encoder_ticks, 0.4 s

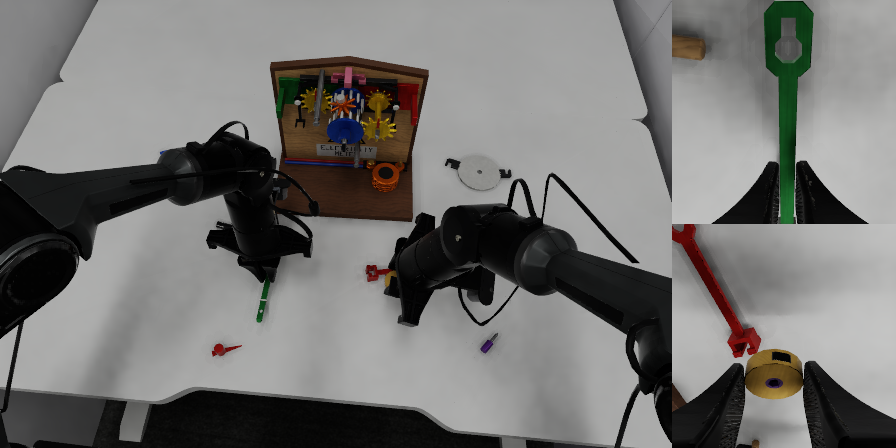R joints 30 101 -55 17 33 112, 292 -100 82, 15 29 -94, -98 12 -12, 30. L joints -31 119 -80 -7 61 -26, 300 89 48, -17 -6 -98, -3 -100 6, 7. Camera 16 -43 702, 50 5 -87, 10 -99 0
2387,3194,1427,2236,2422,3326,30,1690,3401,1136,1968,2746,1749,7

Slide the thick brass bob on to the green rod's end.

2496,3143,1298,1952,2532,3191,0,1667,3252,1367,1744,2492,1485,0
